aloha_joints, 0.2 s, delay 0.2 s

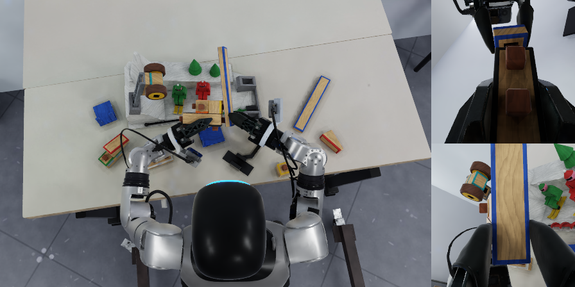R joints -32 -13 -17 -15 101 66 -18, 311 -21 172, 58 81 -3, 40 -32 -86, 31. L joints -33 35 -4 14 83 -55 36, 307 38 155, 35 -88 32, 42 -16 -89, 31. Camera -32 36 1013, 31 -1 -95, -4 -100 0
[-0.580, 0.615, -0.075, 0.240, 1.455, -0.962, 0.625, 0.38, -0.559, -0.235, -0.294, -0.257, 1.767, 1.145, -0.309, 0.38]

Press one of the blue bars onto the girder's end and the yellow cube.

[-0.578, 0.621, -0.075, 0.262, 1.462, -0.961, 0.644, 0.22, -0.442, -0.078, -0.282, -0.299, 1.531, 1.036, -0.048, 0.22]
